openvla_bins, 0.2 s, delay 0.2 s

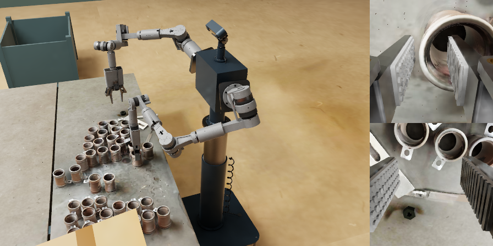R -390 -131 2013, -1 82 57, -93 21 -31, 48. L -251 172 1841, 0 82 57, -25 -55 80, 26. Base. Camera 1260, 0 -83 -56

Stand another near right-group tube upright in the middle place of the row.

128 128 128 128 128 128 158 128 128 128 128 128 128 0 128 128 128
